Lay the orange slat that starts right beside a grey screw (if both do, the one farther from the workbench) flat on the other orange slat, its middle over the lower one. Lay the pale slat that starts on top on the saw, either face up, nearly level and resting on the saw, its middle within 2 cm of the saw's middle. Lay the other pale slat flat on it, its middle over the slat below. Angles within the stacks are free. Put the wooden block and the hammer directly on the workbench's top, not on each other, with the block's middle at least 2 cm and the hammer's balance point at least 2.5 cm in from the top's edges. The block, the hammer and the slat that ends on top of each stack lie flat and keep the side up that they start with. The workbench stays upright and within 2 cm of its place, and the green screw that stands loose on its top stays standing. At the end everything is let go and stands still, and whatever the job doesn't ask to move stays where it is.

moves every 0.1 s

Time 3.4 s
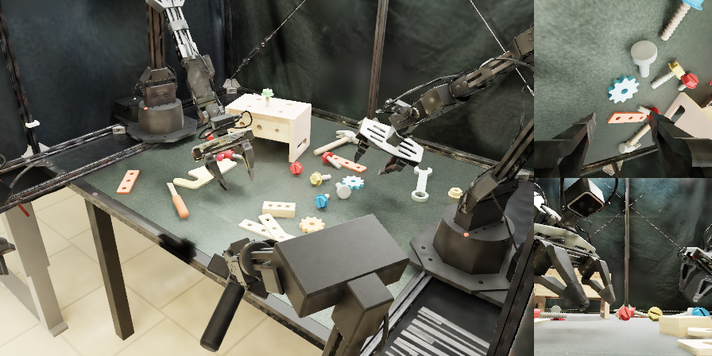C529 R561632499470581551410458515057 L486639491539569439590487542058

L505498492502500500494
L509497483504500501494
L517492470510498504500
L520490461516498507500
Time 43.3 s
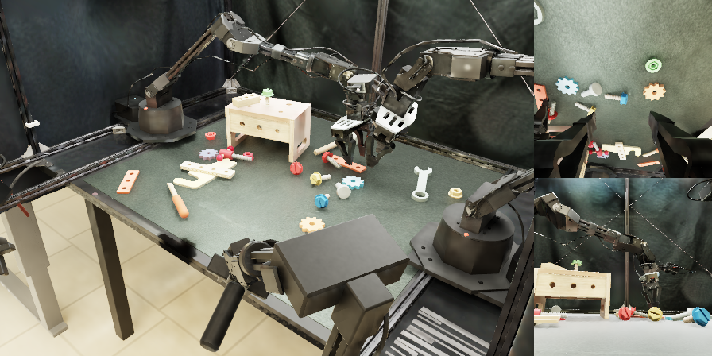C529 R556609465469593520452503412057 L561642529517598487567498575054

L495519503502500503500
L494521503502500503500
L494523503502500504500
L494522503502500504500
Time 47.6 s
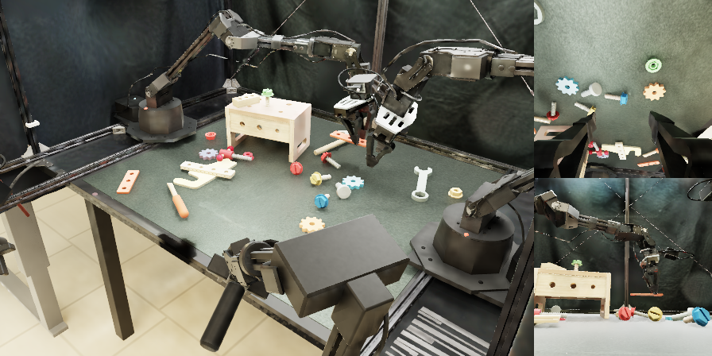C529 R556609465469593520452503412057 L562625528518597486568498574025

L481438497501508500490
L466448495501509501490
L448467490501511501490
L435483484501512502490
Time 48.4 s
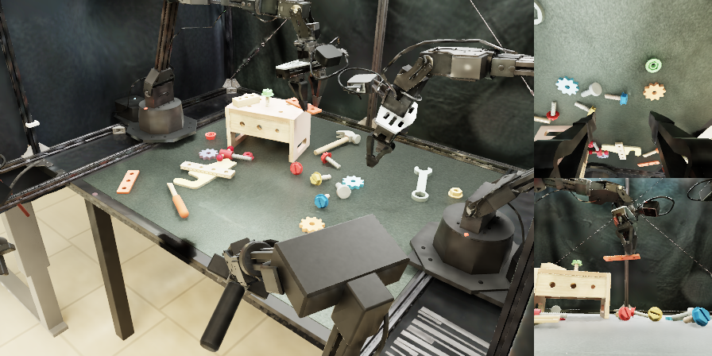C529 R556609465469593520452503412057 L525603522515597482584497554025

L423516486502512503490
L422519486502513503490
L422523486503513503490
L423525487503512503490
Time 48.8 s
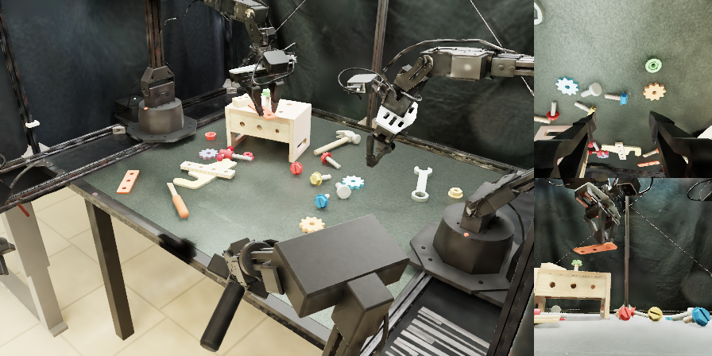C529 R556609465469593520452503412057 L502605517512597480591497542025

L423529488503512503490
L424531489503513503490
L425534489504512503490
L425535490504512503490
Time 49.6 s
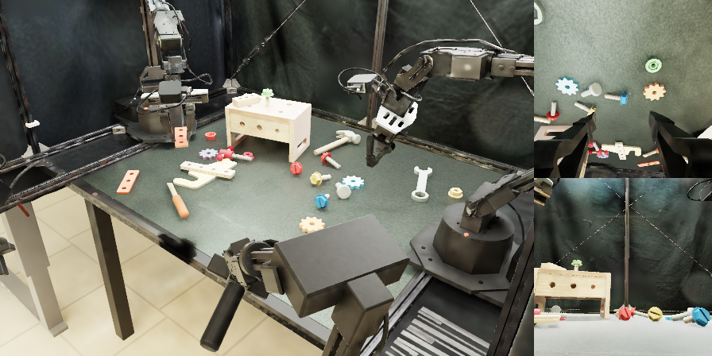C529 R556609465469593520452503412057 L447618505504597477599499512025

L426537493506511502490
L427539494506510501490
L435545496506507501490
L442550497505505500490
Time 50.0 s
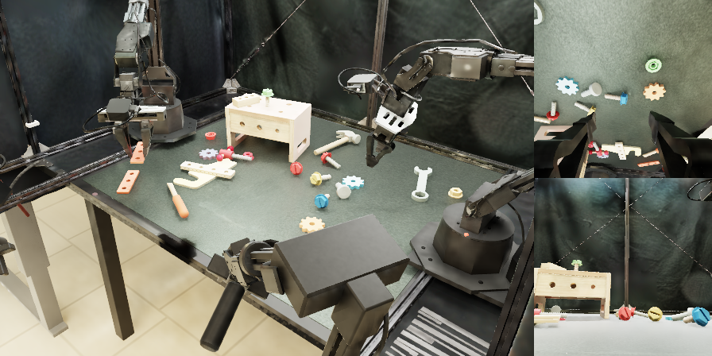C529 R556609465469593520452503412057 L422627500500597477600501502025

L461549500505502500490
L476547503505502499490
L490542507506501499490
L496537508506500499490
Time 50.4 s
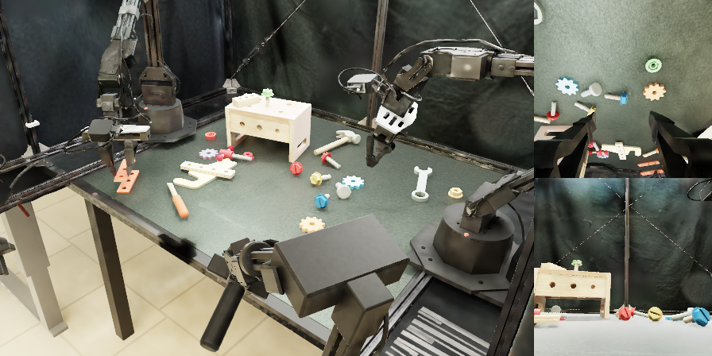C529 R556609465469593520452503412057 L414637498499597476600501500025

L499531509506500499490
L500527510505500499490
L500522511505500499490
L500519511505500499490
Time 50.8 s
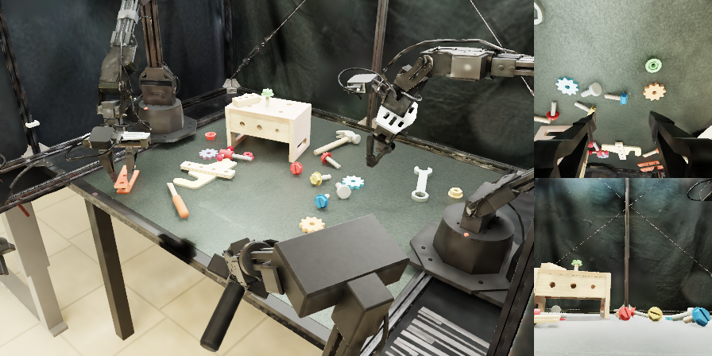C529 R556609465469593520452503412057 L414641498499597476600501501025

L500517511506500499490
L500517511506501499490
L500516511506501499490
L500515510505501499490
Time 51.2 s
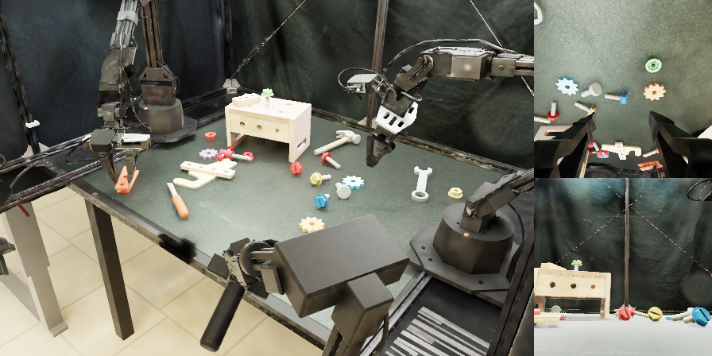C529 R556609465469593520452503412057 L414643499499598478600501501025

L500511508504500499490
L500507505
L501504503
L500502502
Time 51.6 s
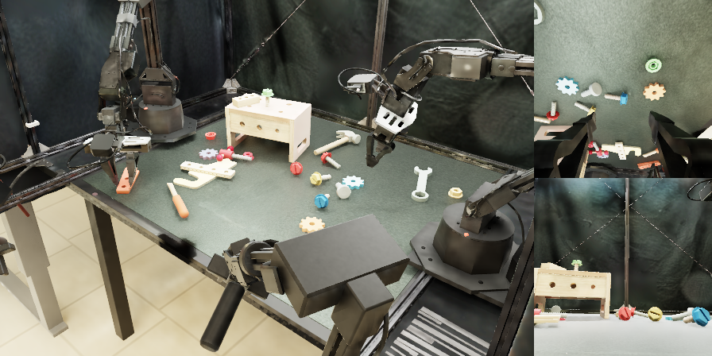C529 R556609465469593520452503412057 L414645501500598481600500501025

hold
hold
L501500501500500500518
L500500500500500500518
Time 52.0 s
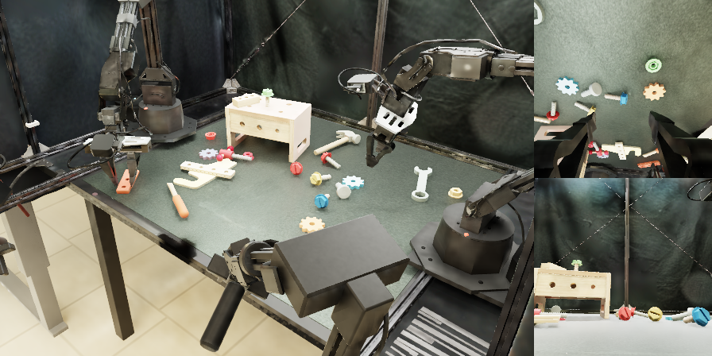C529 R556609465469593520452503412057 L414645501500598481600500501034

L500500500500500500513
hold
hold
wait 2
L503488500496499501500
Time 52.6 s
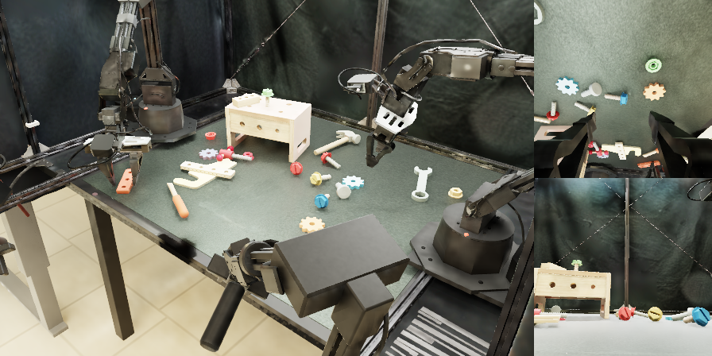C529 R556609465469593520452503412057 L414645501500598481600500501041

L505476501492498501500
L523464508489491502500
L541459514488484502500
L556461519489475502500
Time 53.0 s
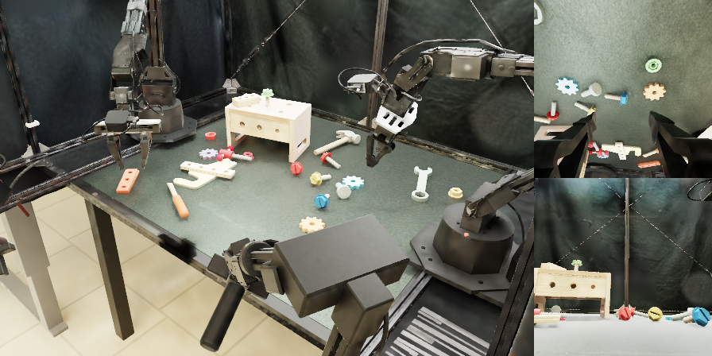C529 R556609465469593520452503412057 L422633504501595469599503512041

L560466523492470503500
L560471525495468503500
L560474525496467503500
L559475525497466503500
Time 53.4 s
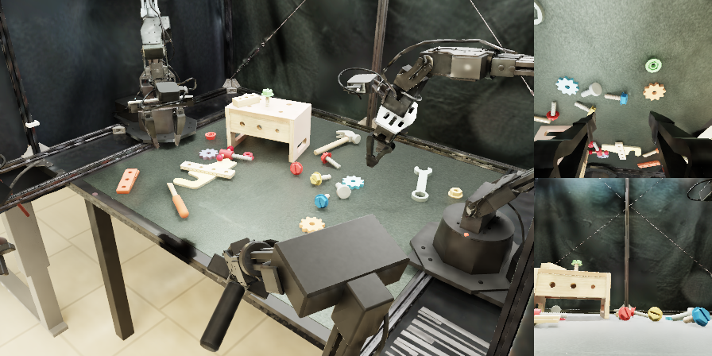C529 R556609465469593520452503412057 L443623513511593465587508549041

L559475525497465504500
L560473524497465503500
L561471522497466503500
L561470522497466503500
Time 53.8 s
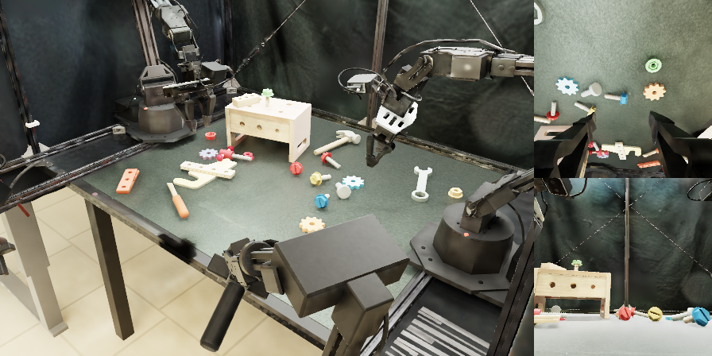C529 R556609465469593520452503412057 L460616521520593469562513577041

L562471523497467503500
L563471523497467503500
L564473524498468504500
L566475525499469504500
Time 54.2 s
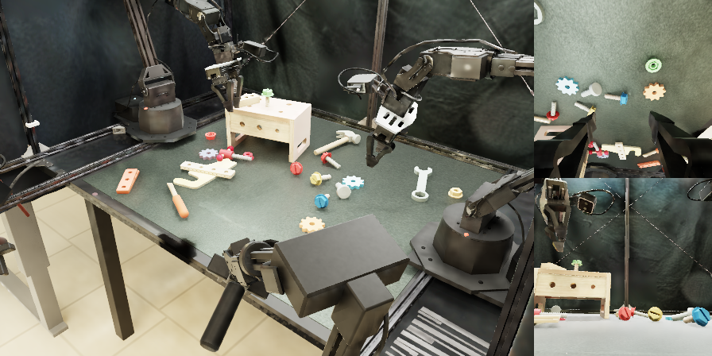C529 R556609465469593520452503412057 L481607530528593476526517595041

L567477526499470505500
L568481527499471505500
L568483528499472505500
L569487529499473505500
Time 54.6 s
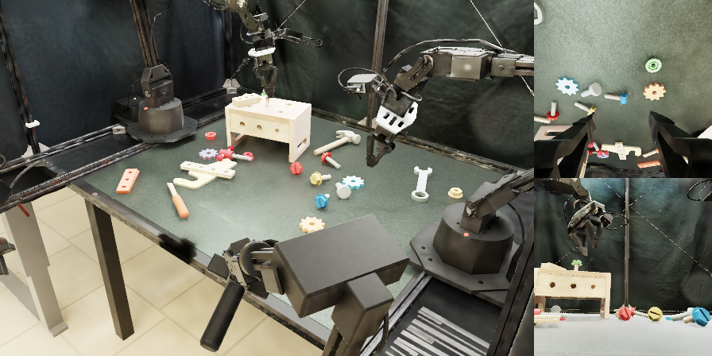C529 R556609465469593520452503412057 L507601541527595487485518597041

L570489529499474505500
L571492529498475504500
L571493530498476503500
L571496530498478502500
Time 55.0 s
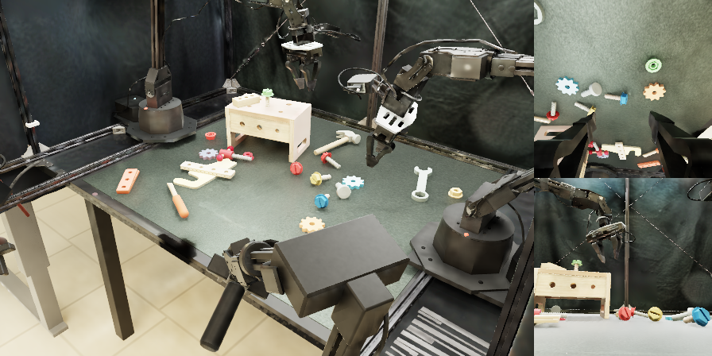C529 R556609465469593520452503412057 L527601549524597493458517589041

L571500530498480500500
L563516527499485501500
L555530525500489503500
L534548516501494507500
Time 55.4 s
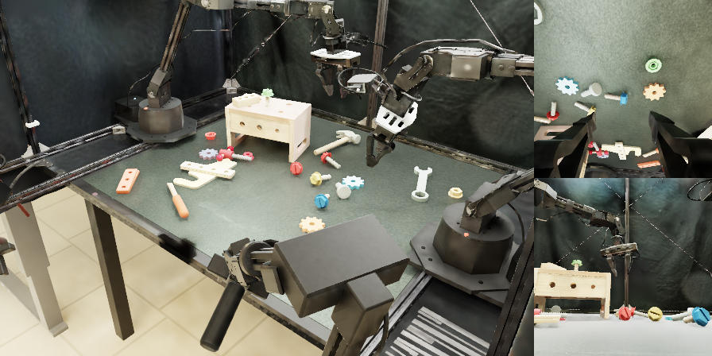C529 R556609465469593520452503412057 L549609559520598497441515579041

L516558508502497511500
L506557502502499511500
L504551501502499509500
L505535501501499505500
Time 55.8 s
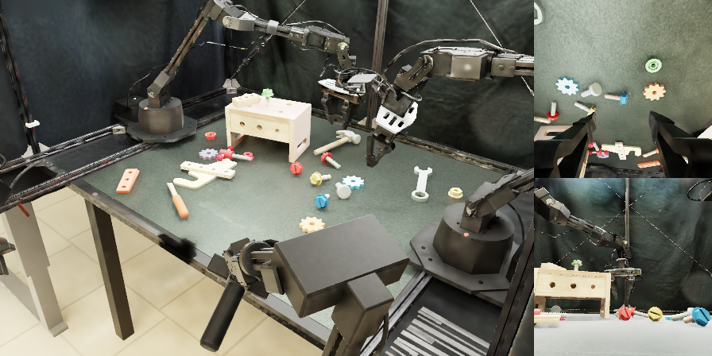C529 R556609465469593520452503412057 L551634561503600500438502578041

L506523501501499503500
L506507501
L505497501
L506490501
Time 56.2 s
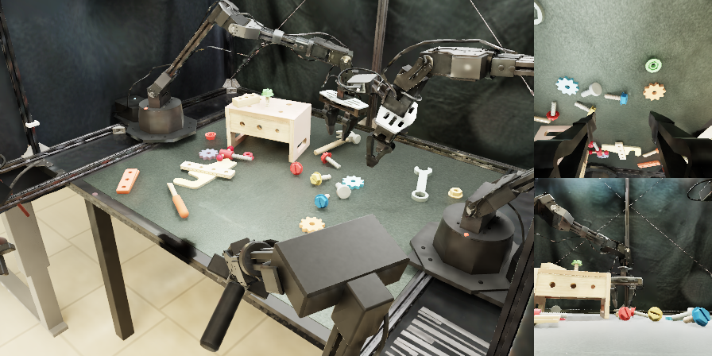C529 R556609465469593520452503412057 L551640561500600501437499578041

L506490501
L506489502
L505490502
L504491501
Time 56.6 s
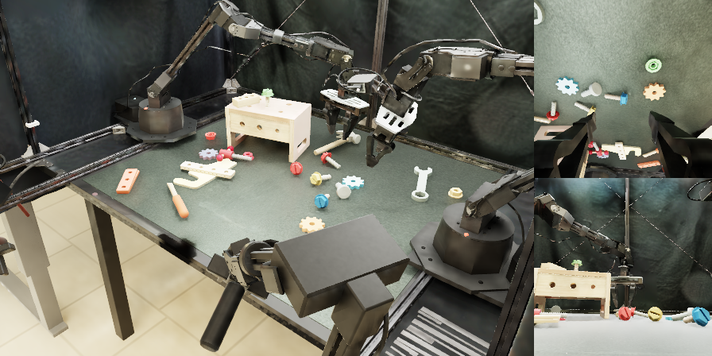C529 R556609465469593520452503412057 L552640561501600501437500578041

L503492501
L503493501
L501494501
L501494501
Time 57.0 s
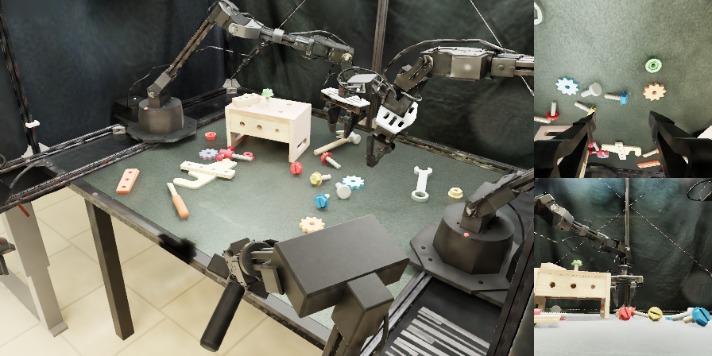C529 R556609465469593520452503412057 L553639561502600501437500578041

L501496501
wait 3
L499504500
L498506499
L497509500
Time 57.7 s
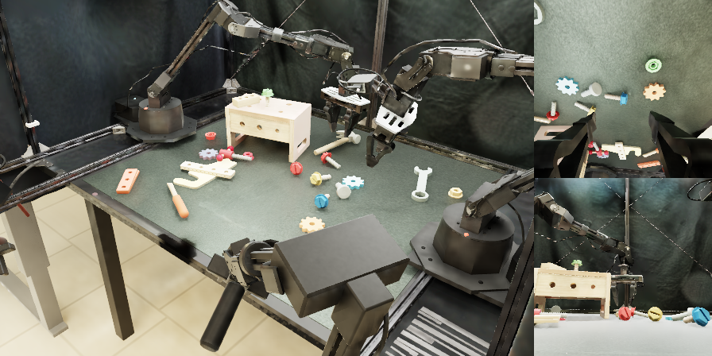C529 R556609465469593520452503412057 L553638561503600501437501578041

L496509499499500502500
L497509499
L497511500
L497513500
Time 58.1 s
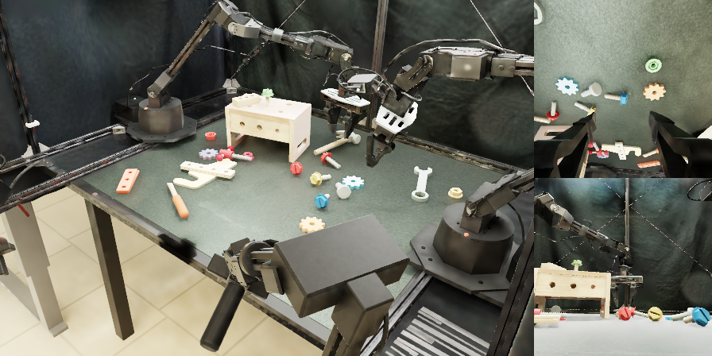C529 R556609465469593520452503412057 L553639561503600500437502577041

L497516500
L496517500
L495519500
L495520500
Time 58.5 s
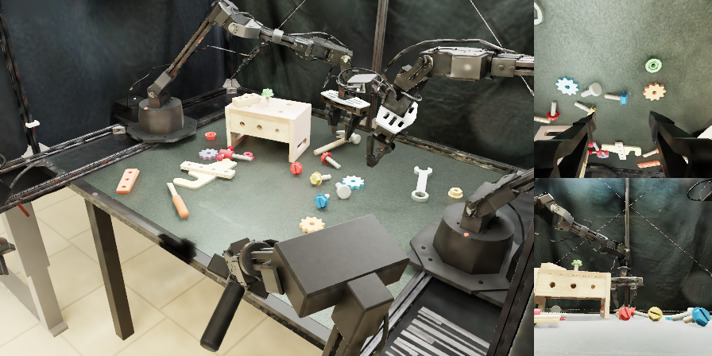C529 R556609465469593520452503412057 L554641561504600500437503577041

L495521500
L495520501501500503500
L495521501501500503500
L495520500
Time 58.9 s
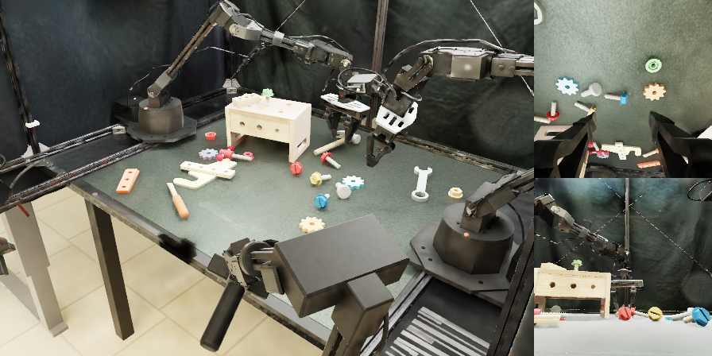C529 R556609465469593520452503412057 L554643561504600500437502577041

L495521500500500503500
L495520500
L495521500
L494520501501500503500
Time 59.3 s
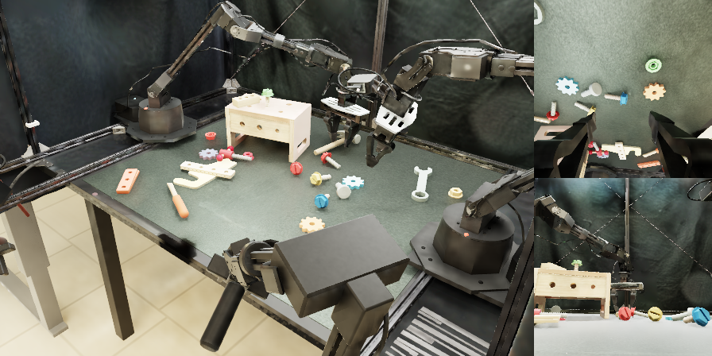C529 R556609465469593520452503412057 L554646561504600500437503577041

L494521500501500503500
L495521500501500503500
L500500500500500500500
L500500500
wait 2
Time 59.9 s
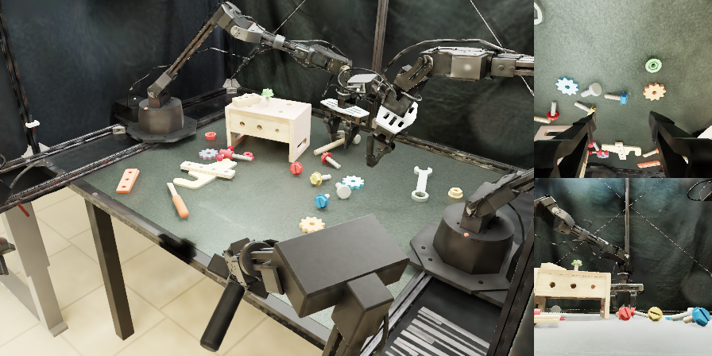C529 R556609465469593520452503412057 L554647561504600500436503577042

L500502500500500500463
L499502500500500501463
L500501500500500500477
L500501500500500500492
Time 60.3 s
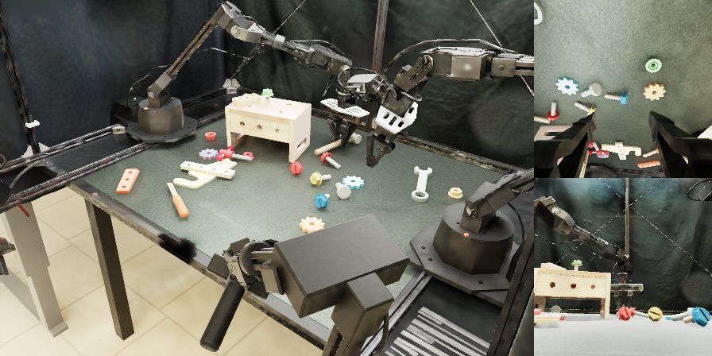C529 R556609465469593520452503412057 L554647561504600500436503577015

L499502500500500500492
L499501500500500500492
L499498500
L499497500
L499488500
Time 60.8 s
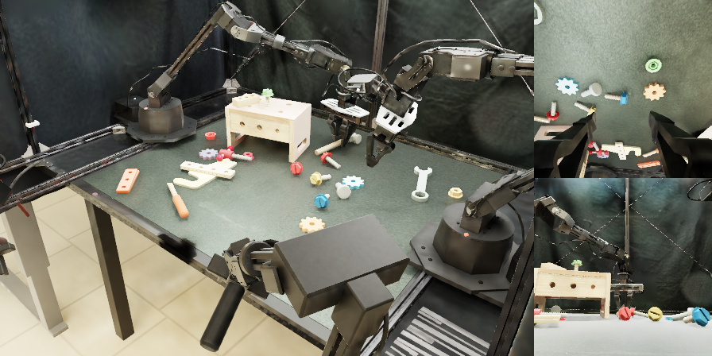C529 R556609465469593520452503412057 L554647561504600500436502577015

L499480499
L501467500
L502460499
L503459499
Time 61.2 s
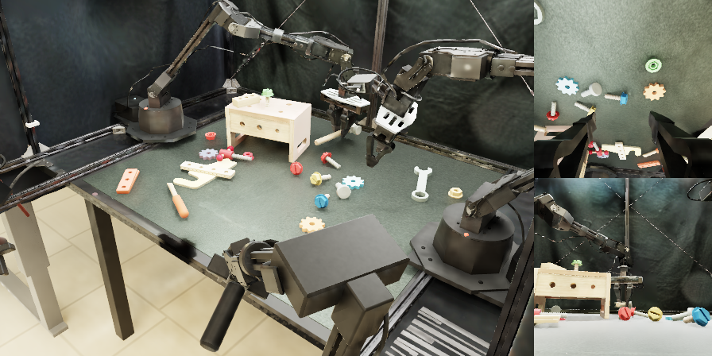C529 R556609465469593520452503412057 L553640561503600500436502577015

L502462499
L502474499
L501484499
L501492499
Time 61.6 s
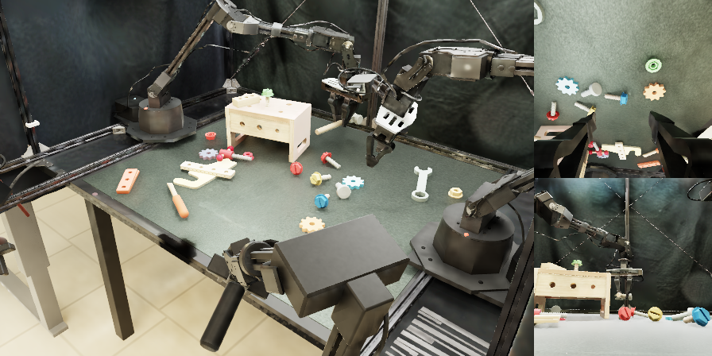C529 R556609465469593520452503412057 L554631561503600500436502577015

L501494498
L502494498
L502494498
L501495499
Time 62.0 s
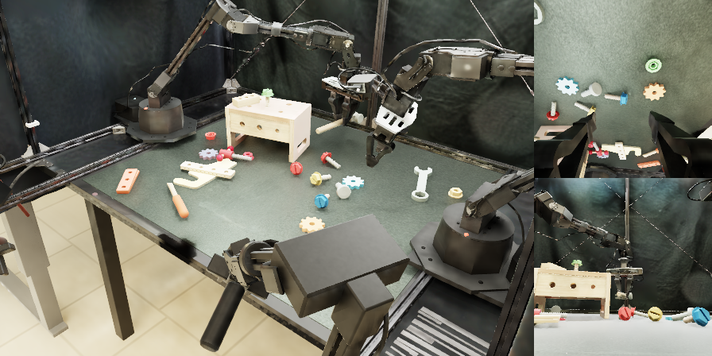C529 R556609465469593520452503412057 L554631561504600500436502577015

L501496499
L501498499
hold
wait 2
L497489499500499501490
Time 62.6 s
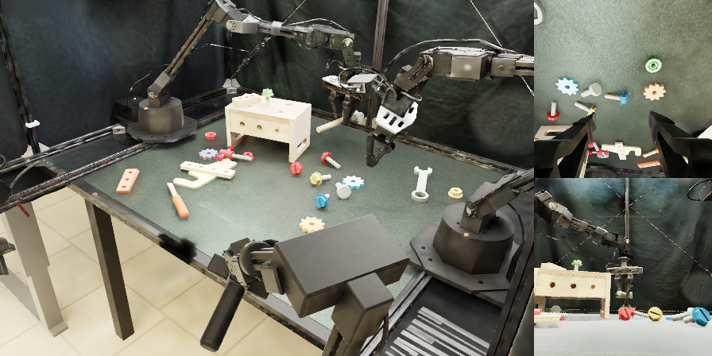C529 R556609465469593520452503412057 L554629561504600500436503577015

L495476498500497501490
L480459494500491501490
L468448491499485501490
L454446486499483501490
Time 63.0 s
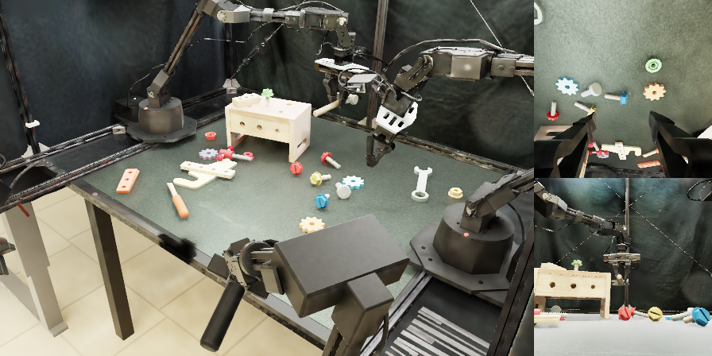C529 R556609465469593520452503412057 L548614559504600500426503567015

L447451486499482503490
L440461485499482504490
L435469484499482504490
L440498485500486504490
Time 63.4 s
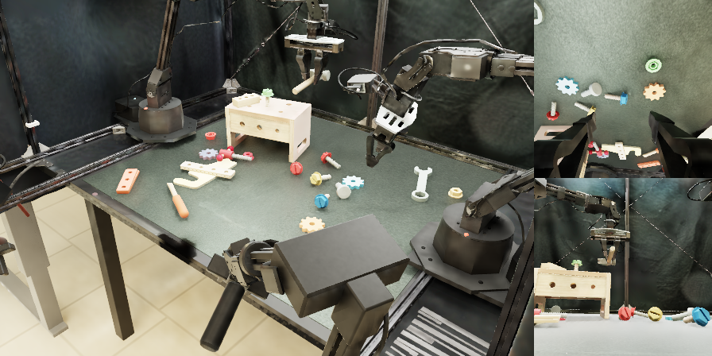C529 R556609465469593520452503412057 L528598554504600499412504548015

L447524486500491504490
L467540492500496503490
L483544497501498503490
L493538500501499503490
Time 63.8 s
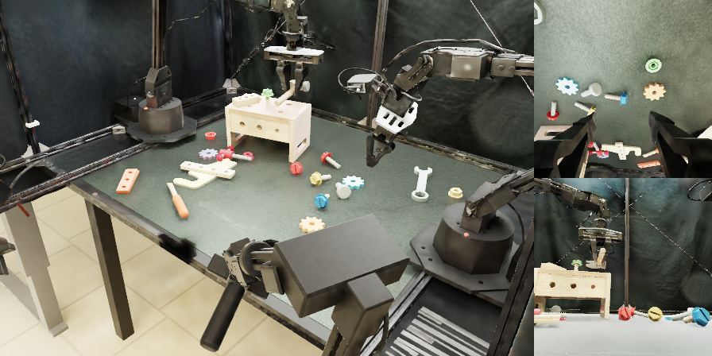C529 R556609465469593520452503412057 L518606551504600499410504543015

L496533500501499503490
L496527501501500503490
L497524501501500504490
L497519501501500504490
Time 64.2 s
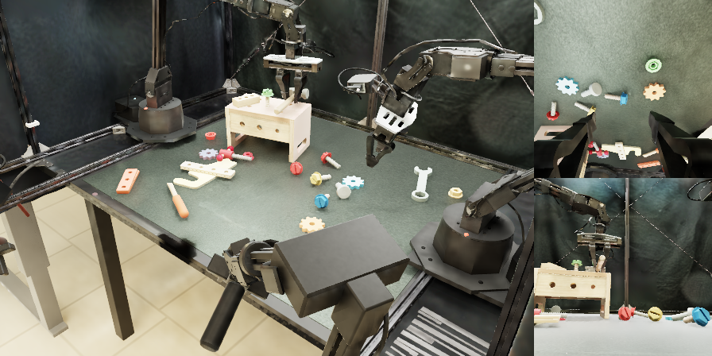C529 R556609465469593520452503412057 L518610550505600498410505543015

L496517501501499505490
L496516501501500505490
L496516502501500505490
L496515501501500504490
L496515501501500504490
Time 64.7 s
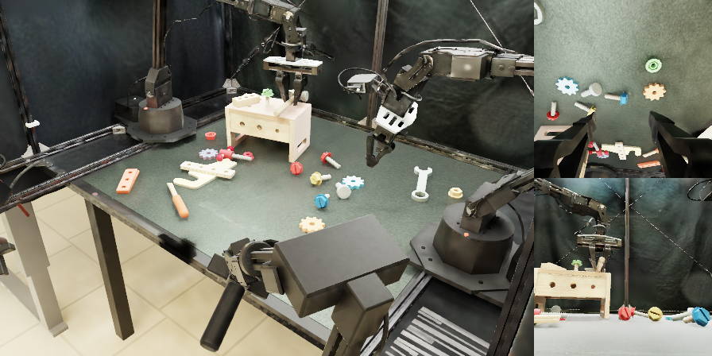C529 R556609465469593520452503412057 L517612550504600498410504543015

L498511501501500503490
L499507501
L499503501
hold
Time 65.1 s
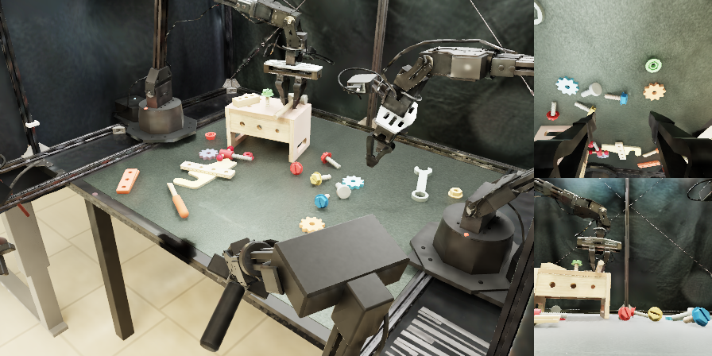C529 R556609465469593520452503412057 L517614550502600499410502543015

hold
hold
hold
L500501500500500500515
L500500500500500500515
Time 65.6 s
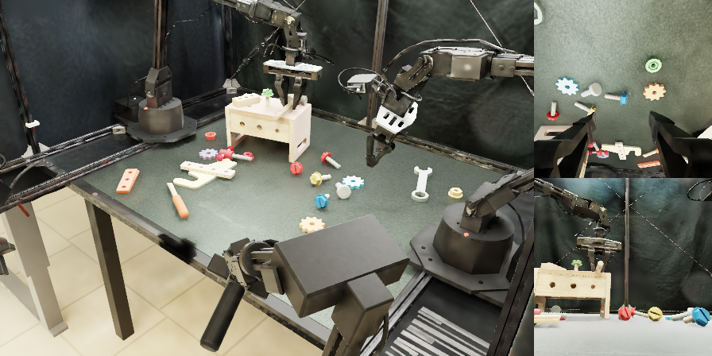C529 R556609465469593520452503412057 L516614550501600499410502543021

L500500500500500500511
hold
hold
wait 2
L500487500499500496500
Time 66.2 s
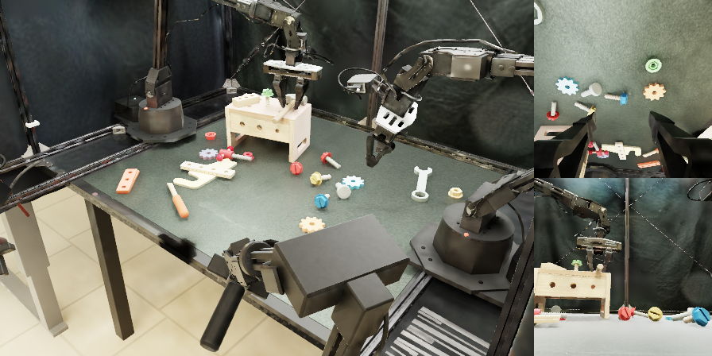C529 R556609465469593520452503412057 L516614550501600499410502543027

L501474500498500493500
L501449501495499486500
L501430500493499481500
L501418500492500477530
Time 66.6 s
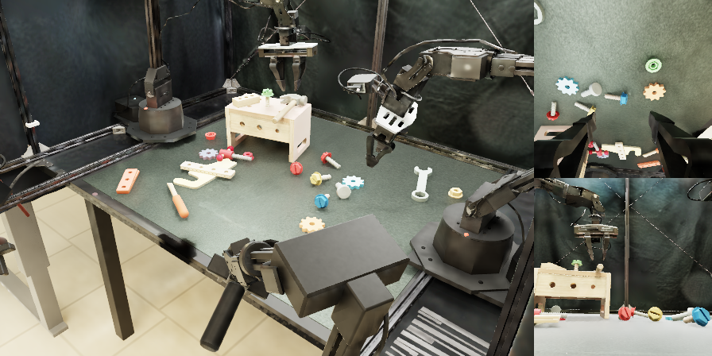C529 R556609465469593520452503412057 L516602551513599495410514542027

L502415499492500476530
L502415499492500476517
L502415499492500477500
L501414498492500477500
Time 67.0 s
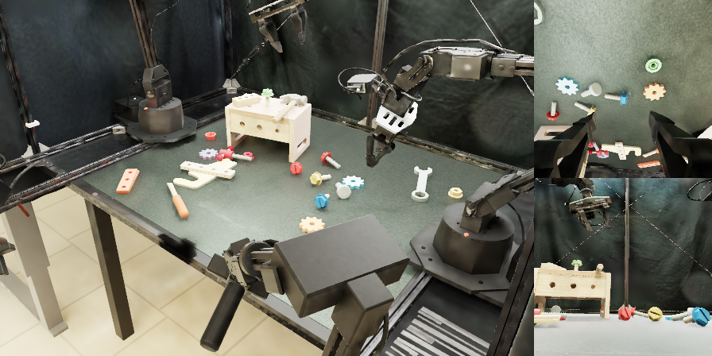C529 R556609465469593520452503412057 L517574551539591486418541539056

L501414498492500477500
L496442506495499487500
L492471514498497497500
L491516519502496511500
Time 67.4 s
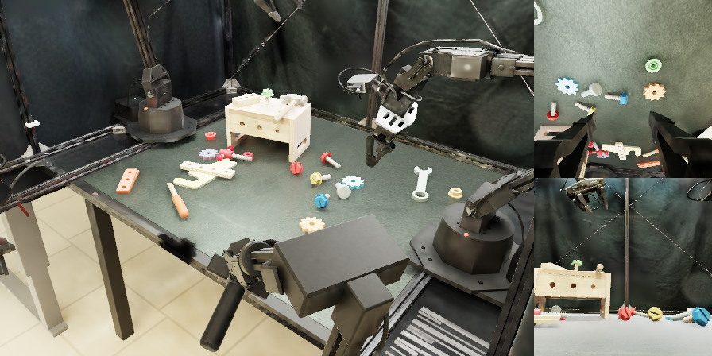C529 R556609465469593520452503412057 L515555553552584482424555535056

L491546522506496520500
L491566521507496527500
L491574521507496530500
L491568519506496528500
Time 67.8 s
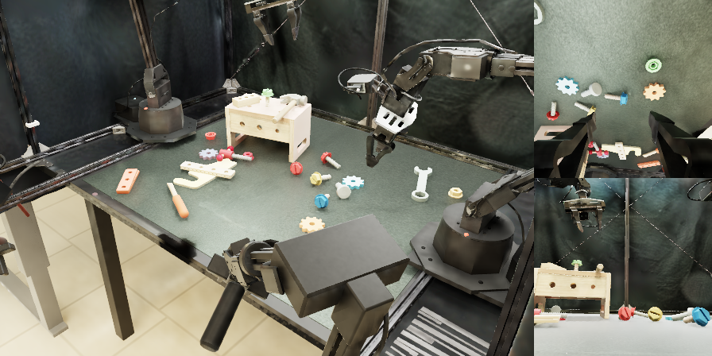C529 R556609465469593520452503412057 L512575560525596491410526534056

L491561518505496526500
L493546513503497520500
L495534510502498514500
L497518505501499507500
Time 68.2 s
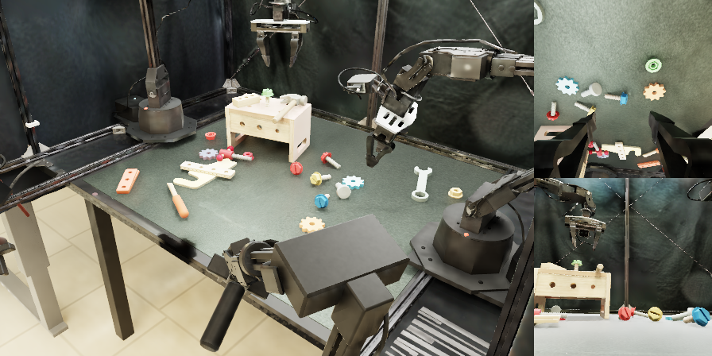C529 R556609465469593520452503412057 L509591565503600495405505531056

L498508502501499503500
L499503501
hold
hold
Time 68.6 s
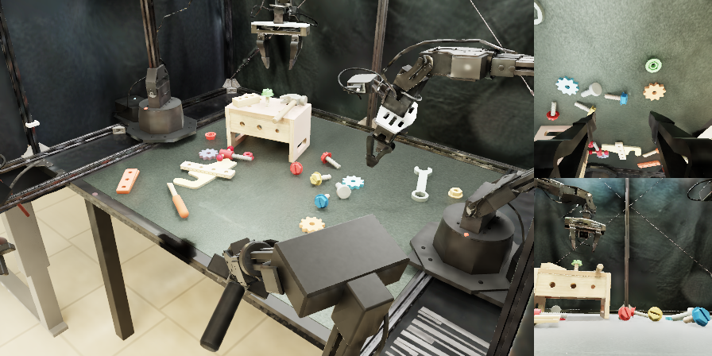C529 R556609465469593520452503412057 L509592565502600496405503531056

hold
hold
hold
hold
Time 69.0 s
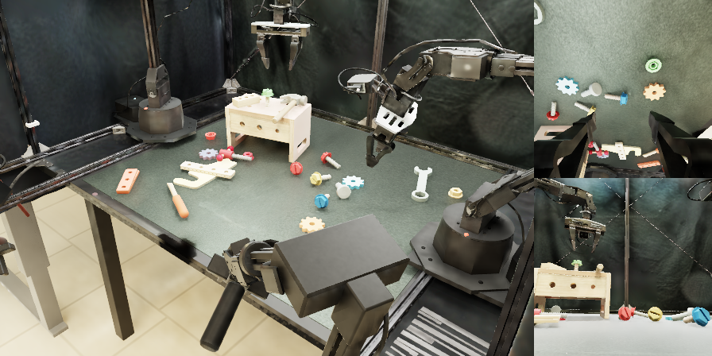C529 R556609465469593520452503412057 L509592565502600496405503531056

hold
hold
hold
hold
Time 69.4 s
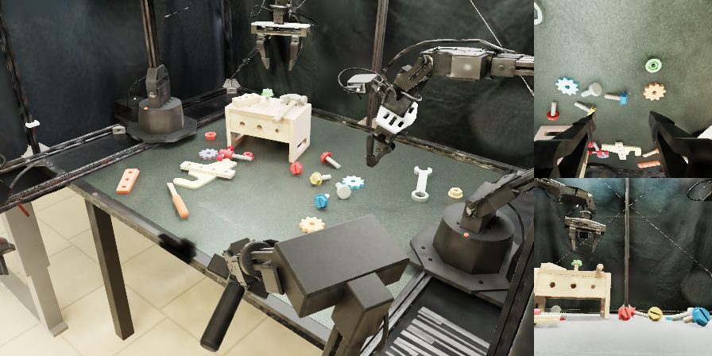C529 R556609465469593520452503412057 L509592565502600496405503531056

hold
hold
hold
hold
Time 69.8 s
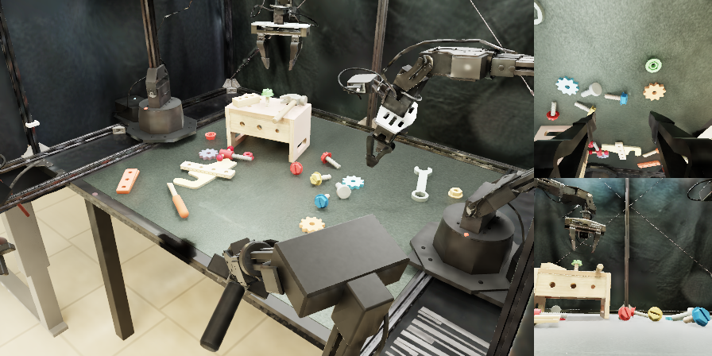C529 R556609465469593520452503412057 L509592565502600496405503531056

done
